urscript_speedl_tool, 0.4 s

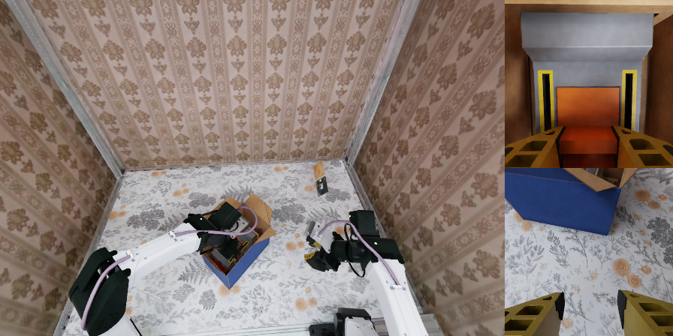R 172 707 303, -63 71 33, 47 1 88, 42. L -82 790 358, 23 94 26, 76 -1 -65, 36. Camera 896, -1 74 67, 100 1 0

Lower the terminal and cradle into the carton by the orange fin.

speedl(in_tool([0.000, 0.000, 0.000, 0.00, 0.00, 0.00]), a=5) # right
rq_move(141) # right
speedl(in_tool([0.010, 0.001, 0.002, 0.00, 0.00, 0.00]), a=5) # left
rq_move(255) # left
